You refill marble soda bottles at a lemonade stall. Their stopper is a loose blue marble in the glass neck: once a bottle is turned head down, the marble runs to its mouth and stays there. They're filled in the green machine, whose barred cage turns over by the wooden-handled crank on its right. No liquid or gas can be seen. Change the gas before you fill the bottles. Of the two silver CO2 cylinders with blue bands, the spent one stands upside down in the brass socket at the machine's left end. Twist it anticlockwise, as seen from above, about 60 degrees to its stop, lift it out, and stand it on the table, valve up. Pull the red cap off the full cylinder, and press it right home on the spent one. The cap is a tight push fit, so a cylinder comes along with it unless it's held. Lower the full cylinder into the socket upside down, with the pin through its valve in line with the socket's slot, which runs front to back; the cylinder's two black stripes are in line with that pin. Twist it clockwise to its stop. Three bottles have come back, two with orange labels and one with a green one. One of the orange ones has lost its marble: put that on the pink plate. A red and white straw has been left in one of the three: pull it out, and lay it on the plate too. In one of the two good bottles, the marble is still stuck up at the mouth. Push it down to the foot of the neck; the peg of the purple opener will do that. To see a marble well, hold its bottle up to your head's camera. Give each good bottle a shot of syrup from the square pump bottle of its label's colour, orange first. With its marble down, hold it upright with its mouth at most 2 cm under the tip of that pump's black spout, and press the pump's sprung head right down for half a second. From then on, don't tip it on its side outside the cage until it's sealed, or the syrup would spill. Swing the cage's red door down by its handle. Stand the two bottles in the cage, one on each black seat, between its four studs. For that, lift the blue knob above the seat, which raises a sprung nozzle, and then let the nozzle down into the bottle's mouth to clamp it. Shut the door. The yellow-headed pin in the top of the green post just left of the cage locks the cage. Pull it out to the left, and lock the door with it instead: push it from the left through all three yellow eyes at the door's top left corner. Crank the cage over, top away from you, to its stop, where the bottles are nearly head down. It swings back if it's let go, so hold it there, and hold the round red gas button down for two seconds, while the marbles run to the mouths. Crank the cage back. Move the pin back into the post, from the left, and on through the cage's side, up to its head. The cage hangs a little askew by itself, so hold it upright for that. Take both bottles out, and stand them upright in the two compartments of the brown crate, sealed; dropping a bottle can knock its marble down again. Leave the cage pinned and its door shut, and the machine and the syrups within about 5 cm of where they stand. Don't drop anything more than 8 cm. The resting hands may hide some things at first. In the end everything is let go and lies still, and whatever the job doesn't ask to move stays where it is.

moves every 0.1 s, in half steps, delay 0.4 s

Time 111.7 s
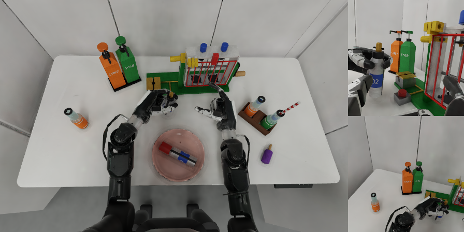C566 R533645337412487545546495589099e558654227 L508646331600505501499501600016e464651239

L499506497e486504497
L499504497
hold
hold
hold
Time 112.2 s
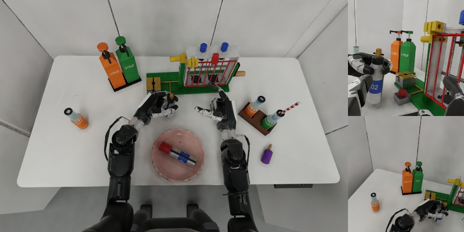C566 R533645337412487545546495589099e558654227 L508649331600503501499502600016e463651238

hold
hold
hold
L500504500
L500510500
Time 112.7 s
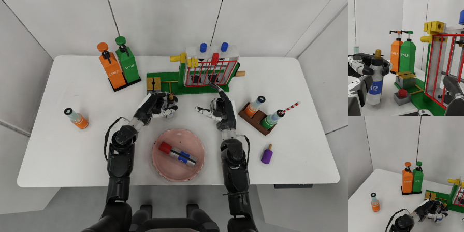C566 R533645337412487545546495589099e558654227 L508649331600503501499502600016e462652238

L500514500
L498514499
L498512499
L497512501e483502500
L497514501e478502501
L498514499
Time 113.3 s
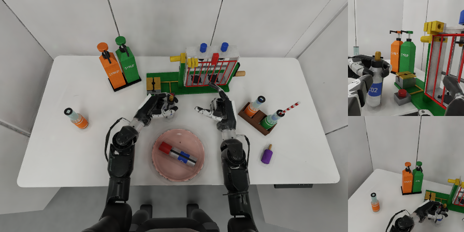C566 R533645337412487545546495589099e558654227 L509651331600502501499501600016e462652238

L498508499
hold
hold
L500502500498500499540
L500502500498500499540
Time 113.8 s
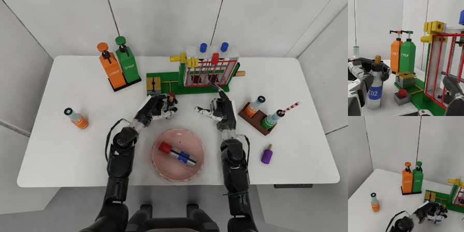C566 R533645337412487545546495589099e558654227 L508653331600502501499501600016e460652238

L500502500498500499534
L500502500498500499516
L500502500500500500508
hold
hold
hold
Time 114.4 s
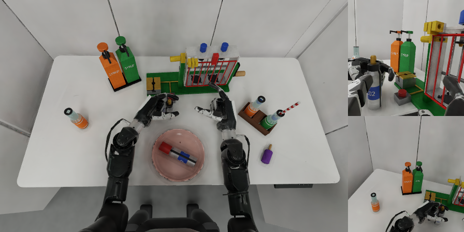C566 R533645337412487545546495589099e558654227 L508653331600502501499501600053e460652238

L479498499
L460496499
L464498500
L466500501
L468500500
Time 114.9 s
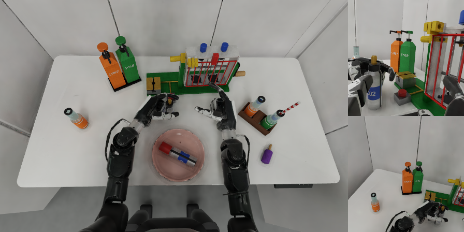C566 R533645337412487545546495589099e558654227 L508652331600502501499501600054e459652238

L468500500
L468502500
L475500498
L479502499
L481502500
